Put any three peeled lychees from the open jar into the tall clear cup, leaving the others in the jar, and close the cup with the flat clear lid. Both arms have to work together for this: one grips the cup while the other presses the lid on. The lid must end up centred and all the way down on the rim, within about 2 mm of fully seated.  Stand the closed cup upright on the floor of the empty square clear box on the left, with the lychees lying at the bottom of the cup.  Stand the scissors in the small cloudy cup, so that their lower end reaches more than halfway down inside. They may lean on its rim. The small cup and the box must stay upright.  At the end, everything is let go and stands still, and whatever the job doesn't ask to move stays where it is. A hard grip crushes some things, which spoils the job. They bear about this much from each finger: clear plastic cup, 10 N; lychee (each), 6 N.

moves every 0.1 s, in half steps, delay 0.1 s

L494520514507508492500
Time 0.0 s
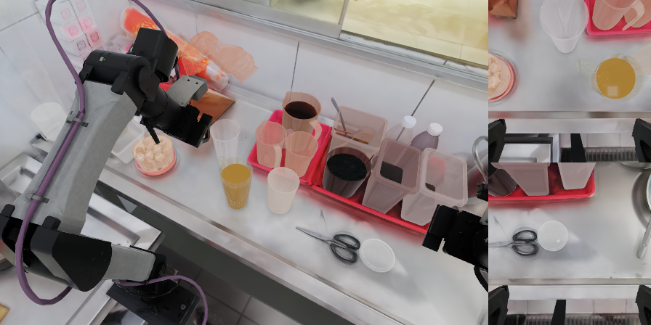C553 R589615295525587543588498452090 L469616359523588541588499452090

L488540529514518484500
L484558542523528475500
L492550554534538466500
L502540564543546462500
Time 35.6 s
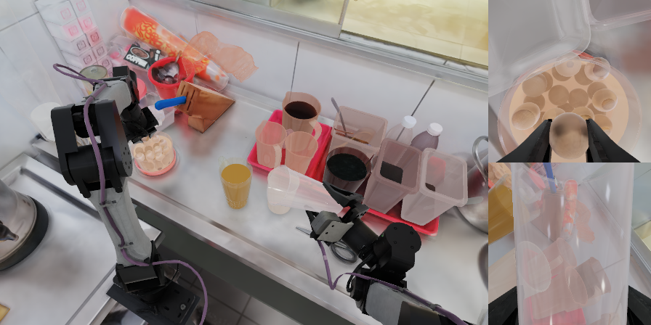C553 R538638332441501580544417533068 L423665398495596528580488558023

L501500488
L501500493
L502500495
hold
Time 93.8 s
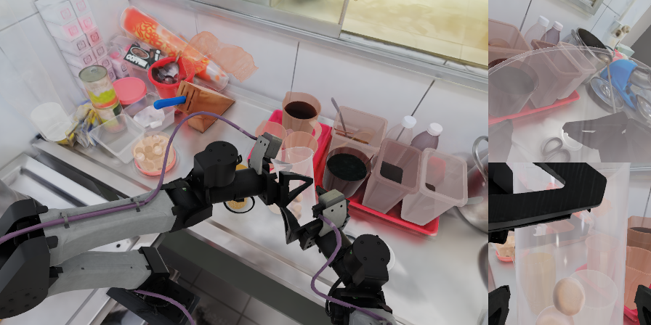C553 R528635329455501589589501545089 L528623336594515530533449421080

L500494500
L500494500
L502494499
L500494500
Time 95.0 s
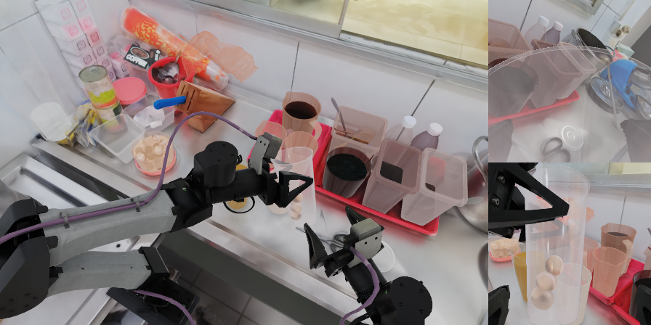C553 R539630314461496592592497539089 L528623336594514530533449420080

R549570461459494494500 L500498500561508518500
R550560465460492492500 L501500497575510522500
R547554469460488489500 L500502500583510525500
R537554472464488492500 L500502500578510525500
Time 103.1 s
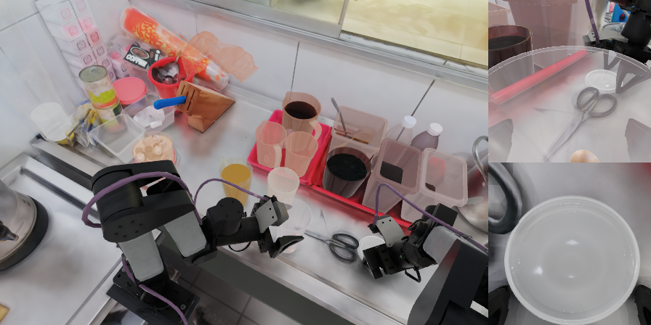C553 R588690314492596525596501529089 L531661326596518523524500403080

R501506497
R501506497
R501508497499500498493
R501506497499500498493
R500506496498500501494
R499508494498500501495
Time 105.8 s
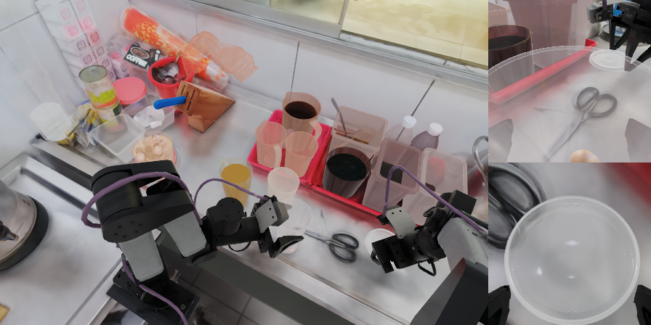C553 R588674313492597524595500530087 L531661326596518523524500403080

R442428496516462514500
R427432493517454520500
R418438491516450523500
R414440491517446525500
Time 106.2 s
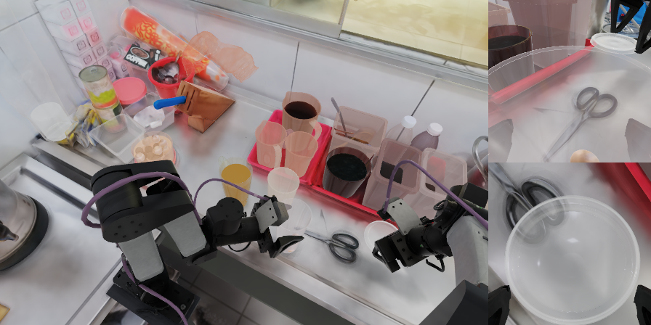C553 R583663313486594529590500545087 L531661326596518523524500403080

R410436492520446526500
R409434493520444526500
R410432491520444526500
R404434493518444527500
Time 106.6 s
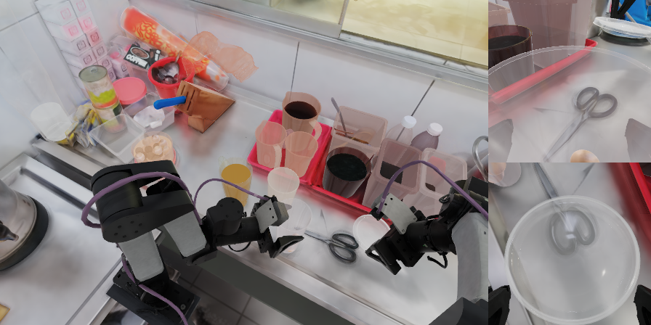C553 R572652312469590532573501568087 L531661326596518523524500403080

R398434494519446528500
R391450503516456526500
R387462512512466523500
R392474518508474520500
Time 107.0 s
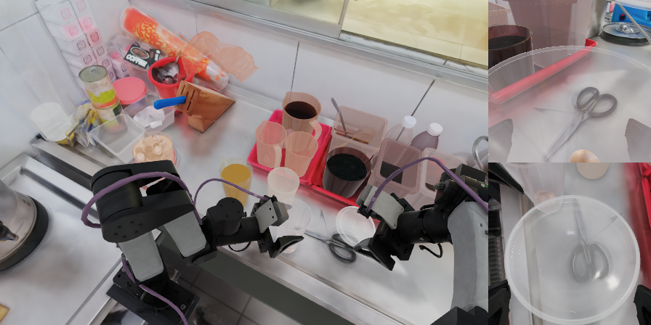C553 R561645313457585530556499583087 L531661326596518523524500403080

R421482516507484517500
R439492518503494514500
R448496522502502512500
R452500525501504511500
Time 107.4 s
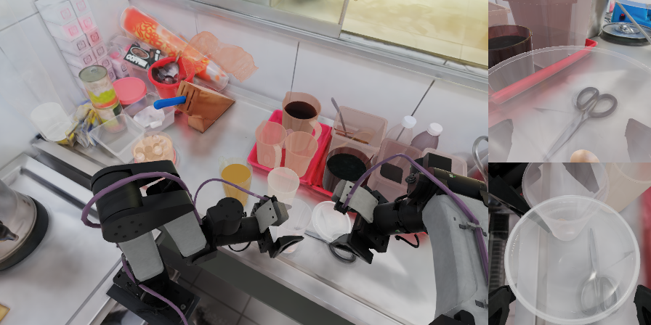C553 R549643316450582527547499588087 L531661326596518523524500403080

R453502522501504511500
R462506518500504509500
R468508512498504510500
R471508509497504508500
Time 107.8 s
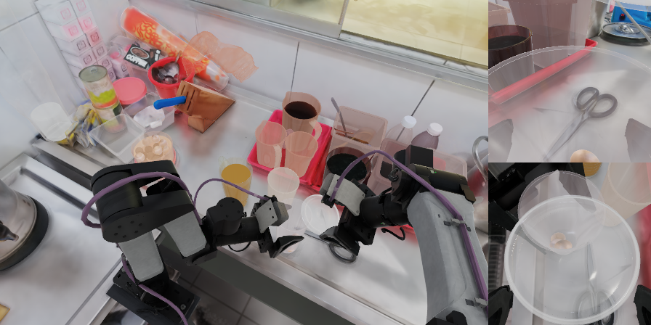C553 R544643319450582529546498589087 L531661326596518523524500403080

R471510506497504508500
R471512506497504508500
R473512505496504509500
R479510504497502508500
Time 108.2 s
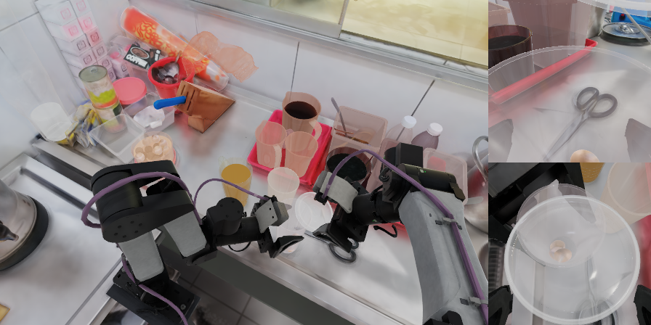C553 R541643321449581529547498588087 L531661326596518523524500403080

R485508501497502506500
R486510498497502506500
R487510498497502506500
R487510498497502506500
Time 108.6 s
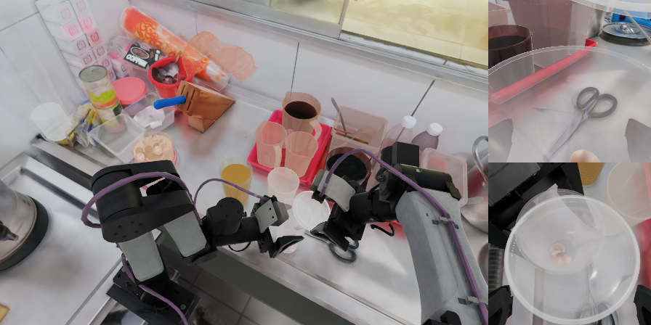C553 R540643321449581529548498588087 L531661326596518523524500403080

R489510497497502506500
R489508497497500506500
R492502497
R493500499
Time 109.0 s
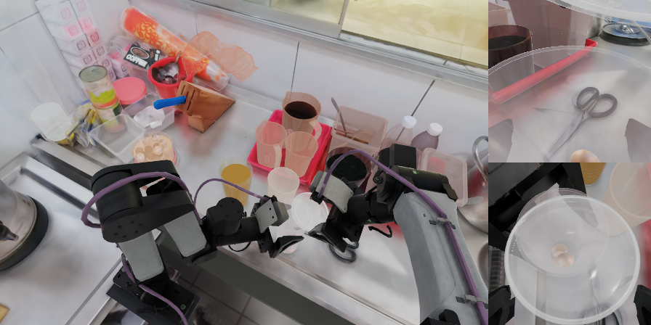C553 R539644321449581529548500588087 L531661326596518523524500403080

R496500500
hold
hold
hold
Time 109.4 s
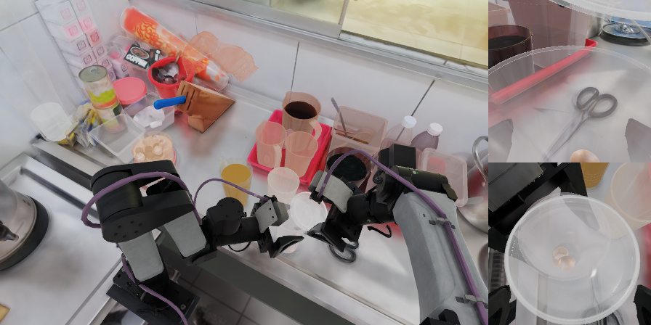C553 R538644321447580529548500588087 L531661326596518523524500403080

hold
R494510501
R488516502
R483522502499500503500
R482520505
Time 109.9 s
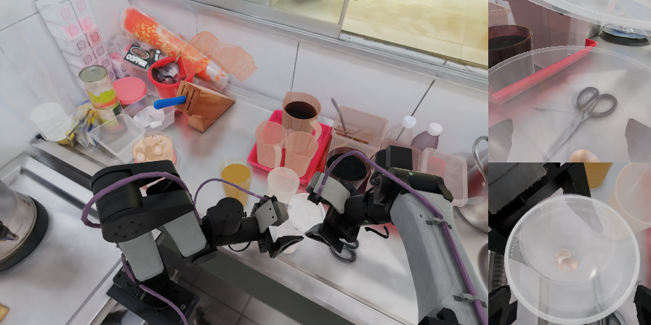C553 R536646321446580527547502588087 L531661326596518523524500403080

R484518508
R483514511504502503500
R484508513
R487502514
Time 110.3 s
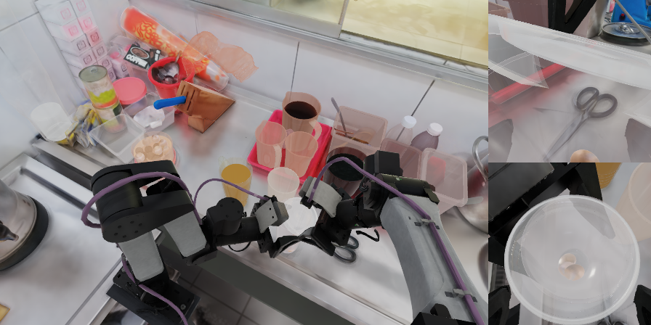C553 R534649321445579527547503588087 L530661326596518523524500403080

R487500514
R485502510
R485504510497500495500
R486508507494498488500
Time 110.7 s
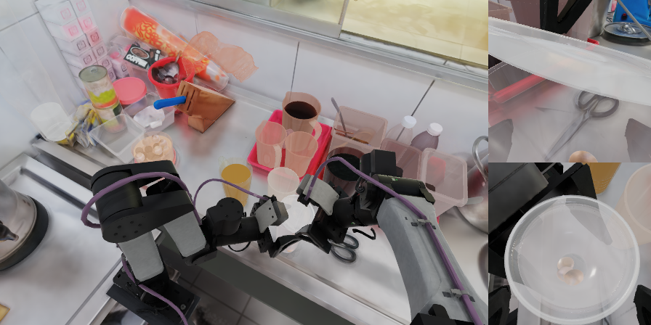C553 R532649322445579528548502588087 L530661327595518524525500403080

R490512507487498475500
R495516507482500466500
R498520505477500460500
R502520499473500457500
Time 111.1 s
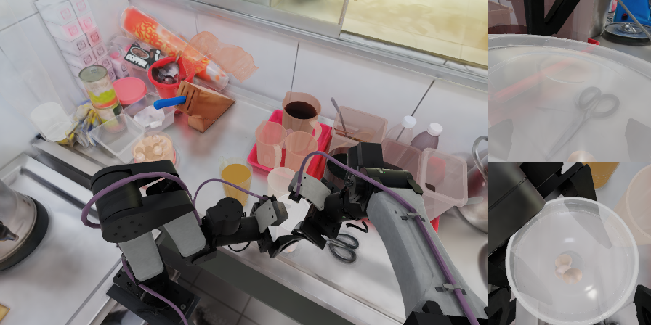C553 R531649324456586524548500588087 L530661327595518525525500403080

R503522496474502459500
R505524493477502465500
R507526492483502475500
R508528494487500484500
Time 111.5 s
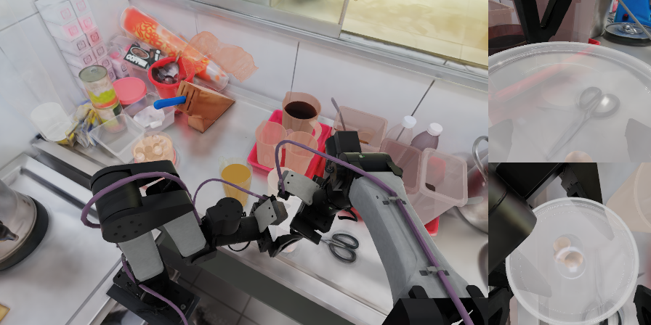C553 R530650324470594517548500588087 L530661327595518525525500403080

R506528495490500489500
R505526497491498491500
R505526497491498491500
R505526497492498493500
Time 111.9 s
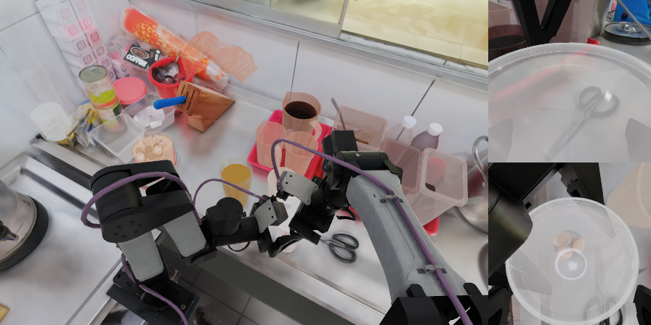C553 R531650324472595516549500587087 L530661327595518524525500403080

R505526497492498493500
R505526497492498493500
R505526497492498493500
R505526497492498493500
R505526497492498493500
R505526497492498493500
R505526497492498493500
R505526497492498493500
R507530496492498493500
R509534495492498493500
R511538494492498493500
R512544492492498493500
R512542492492498493500
R510542493491498491500
R510542493489496492500
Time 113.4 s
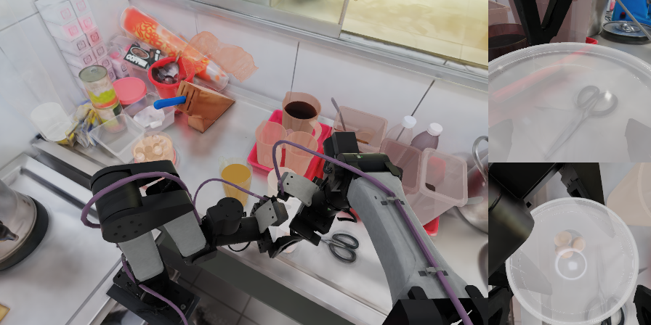C553 R531651323471594516550500587087 L530661326595519523524500403080

R511542494489496492500 L500498504
R511542494491496491500 L500498504
R511542494490496489500 L500498504
R511542494491496491500 L500498504
R509540495491496491500 L500496504
R509540495491496491500 L500496504
R509540495491496491500 L500496504
R509540495491496491500 L499496503
R509540495491496491500 L499496503
R509540495491496491500 L499496503
R509540495491496491500 L500496504
R509540495491496491500 L499496503
R509540495491496491500
R509540495491496491500
R509540495491496491500
R509540495491496491500
R507534496492496493500
R505526497495498494500
R504520498495498496500
R502514499496498497500
R500508500499500498500
R498500501500500500500
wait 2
R499502503500500500514
hold
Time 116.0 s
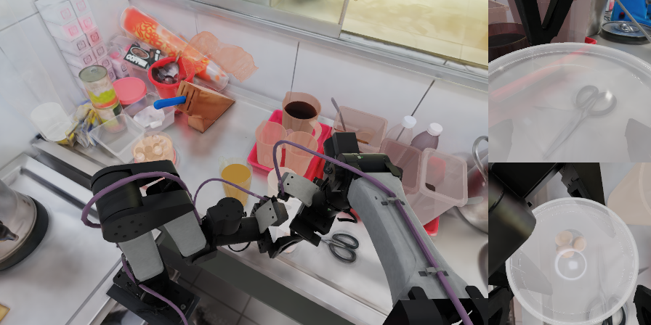C553 R531651323471594516550501587087 L530661326596519523523499403080

hold
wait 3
R518498491
R534492482
R559490470505502504500
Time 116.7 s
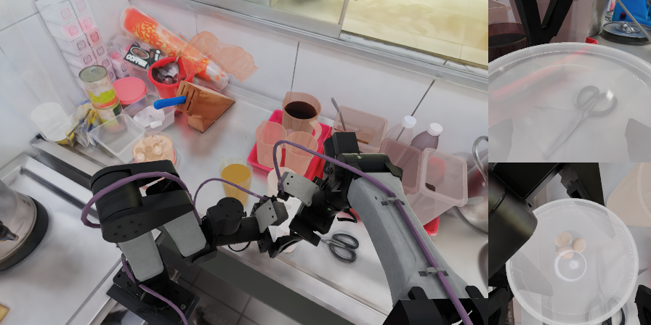C553 R531651323470594517550500587089 L530661326595519523524499403080

R576486456507502510500
R564482458509500509500
R558480461517500516500
R557488462522500525500
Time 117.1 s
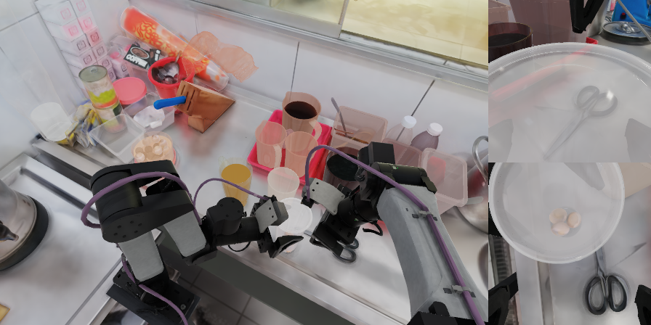C553 R543650318467592521554501584089 L530661326595519523524499403080

R553492463522500525500
R560494473527500526500
R559498479530498527500
R554500479530498527500
